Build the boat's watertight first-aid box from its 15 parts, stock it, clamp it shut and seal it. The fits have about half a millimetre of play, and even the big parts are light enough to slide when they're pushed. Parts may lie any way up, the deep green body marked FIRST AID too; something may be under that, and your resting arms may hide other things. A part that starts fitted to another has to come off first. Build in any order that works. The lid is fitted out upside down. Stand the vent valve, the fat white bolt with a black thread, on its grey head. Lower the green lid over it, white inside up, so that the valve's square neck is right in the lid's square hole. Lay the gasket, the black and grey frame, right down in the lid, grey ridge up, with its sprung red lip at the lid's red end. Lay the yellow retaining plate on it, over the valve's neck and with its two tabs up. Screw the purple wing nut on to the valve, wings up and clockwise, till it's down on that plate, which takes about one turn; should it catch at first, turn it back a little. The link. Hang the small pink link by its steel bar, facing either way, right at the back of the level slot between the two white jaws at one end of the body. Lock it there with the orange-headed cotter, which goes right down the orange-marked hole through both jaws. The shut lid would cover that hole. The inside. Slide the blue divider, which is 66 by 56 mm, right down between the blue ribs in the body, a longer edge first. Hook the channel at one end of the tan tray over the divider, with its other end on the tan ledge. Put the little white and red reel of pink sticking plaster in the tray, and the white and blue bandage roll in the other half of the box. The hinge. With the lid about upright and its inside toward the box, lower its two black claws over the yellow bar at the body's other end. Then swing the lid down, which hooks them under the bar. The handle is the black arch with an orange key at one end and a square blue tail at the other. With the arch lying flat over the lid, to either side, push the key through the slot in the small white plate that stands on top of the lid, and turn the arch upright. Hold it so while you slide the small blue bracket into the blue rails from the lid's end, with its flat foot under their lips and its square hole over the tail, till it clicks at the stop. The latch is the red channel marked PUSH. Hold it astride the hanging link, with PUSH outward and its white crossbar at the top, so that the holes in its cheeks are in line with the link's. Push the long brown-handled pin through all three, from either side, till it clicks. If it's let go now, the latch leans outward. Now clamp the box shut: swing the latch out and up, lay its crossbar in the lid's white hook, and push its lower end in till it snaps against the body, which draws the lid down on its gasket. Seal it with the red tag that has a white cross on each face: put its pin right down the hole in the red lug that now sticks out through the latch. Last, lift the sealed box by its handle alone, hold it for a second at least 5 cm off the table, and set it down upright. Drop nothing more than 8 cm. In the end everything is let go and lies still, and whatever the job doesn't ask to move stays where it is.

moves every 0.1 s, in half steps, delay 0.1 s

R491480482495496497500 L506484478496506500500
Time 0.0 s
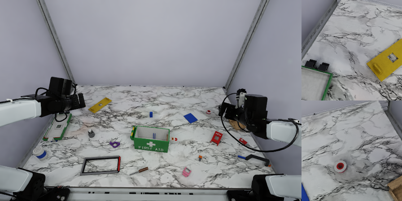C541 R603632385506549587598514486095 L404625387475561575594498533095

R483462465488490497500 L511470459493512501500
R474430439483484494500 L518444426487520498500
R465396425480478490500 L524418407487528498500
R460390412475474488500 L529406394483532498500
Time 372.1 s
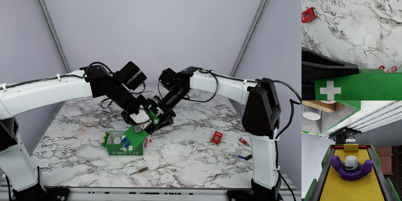C541 R502617346429554454558505419084 L505610345555583509428553454020

hold
hold
hold
hold
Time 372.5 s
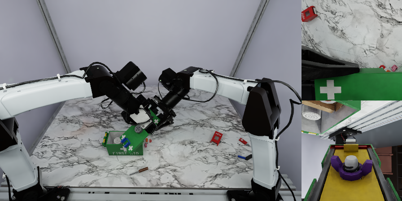C541 R502617346429554454558505419084 L505610345555583510429553454020

hold
L497498501
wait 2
L498498499500500500481
L498498499500500500481
L498498499500500500491
hold
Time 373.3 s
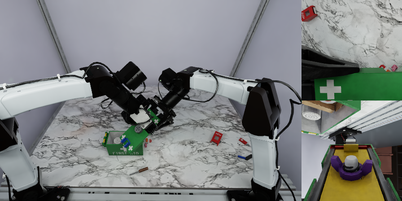C541 R502617346429554454558505419084 L505610345555583510429553454005

hold
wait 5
R500500500500500500514
R500500500500500500512
R500500500500500500512
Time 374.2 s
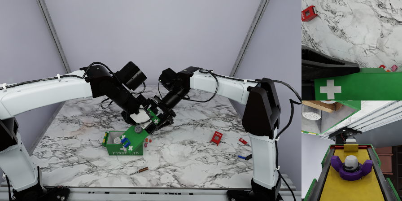C541 R502617346429553454558506419089 L505610345554583510428552454005

L502496501
L505492503
L505492503
R515494505 L505492503
R532486511 L505492503
R546472520498498499500 L505492503
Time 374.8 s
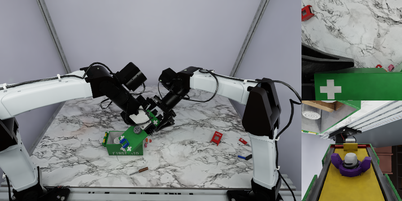C541 R502616346429553453558506419095 L504611345553584509428551453005

R560462529 L505494503
R553466528 L505494503
R545484517495498496500 L505494503
R530502503492496494500 L503496504496494494496
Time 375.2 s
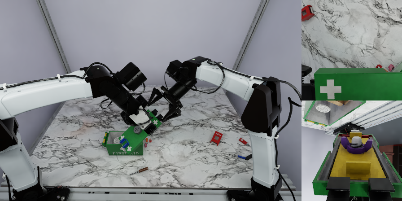C541 R508608352427553456557510418095 L504611345554584509428551453005

R519510493492496494500 L498500504487488489496
R512512494494498495500 L494504499476478486496
R509512495 L489506495466472484496
R507512499 L485498495459466478496
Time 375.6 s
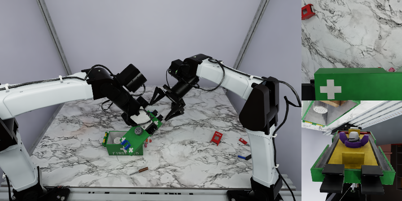C541 R510608352429553454558508419095 L504613346554583508431550448005

R505512498 L486488491458464473496
R505512498 L487486489456464472496
R504512500 L488486488454466471496
R504510500 L491488487451466472496
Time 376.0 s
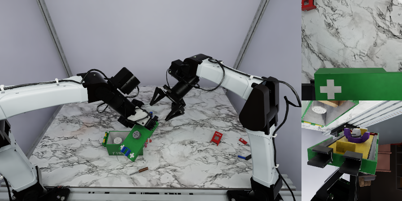C541 R511608352429553454558507419095 L501615346559580504445544429005

R503510499 L489490486450468474496
R503508499 L490490484449468473496
R501506498 L489488481449470473496
R500504500 L488488479447470472496
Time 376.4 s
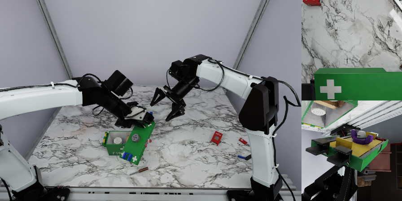C541 R511609352429553454558506419095 L498618346565576499462532413005

L488486479446472474496
L488484479446474474496
L486484478446474474496
L485486475445476476496
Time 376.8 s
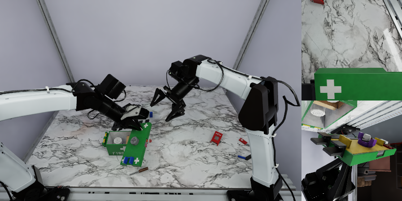C541 R511609352429553453558505419095 L494620344572569495479515403005

L482486473443476475496
L483484474443478475496
L482486478443478475496
R493502497510494503500 L480482490445476476496
